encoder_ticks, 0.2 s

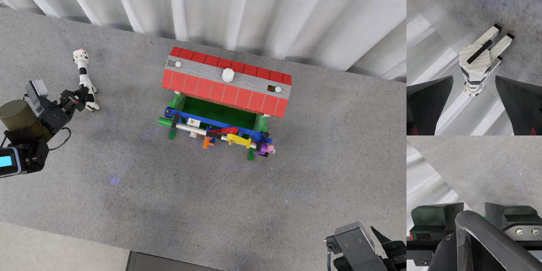R joints -12 61 37 -26 -1 -57, 290 -316 258, 64 -12 -76, -52 66 -54, 34. L joints 20 141 62 44 27 -36, 511 357 64, 84 -18 -51, -28 66 -70, 56. Camera 311 -16 768, 21 3 -98, 18 -98 1
1913,2737,2473,1752,2041,1396,34,2277,3648,2757,2546,2355,1636,56

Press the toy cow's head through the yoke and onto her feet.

1913,2737,2473,1752,2041,1396,35,2263,3669,2765,2568,2336,1618,57
